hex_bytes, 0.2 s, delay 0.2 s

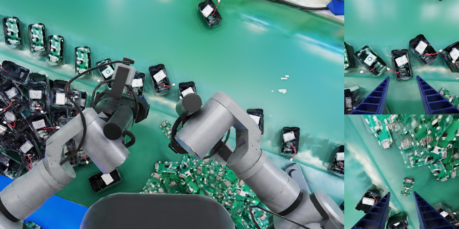R 30 1083 181, -8 99 7, -64 1 -77, 46. L -102 1079 277, 17 81 57, 96 -1 -27, 55. Camera 1142, 0 98 21, 100 0 0

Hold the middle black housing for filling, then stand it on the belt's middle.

7D78198198167EC8878DC80080080080080080075C
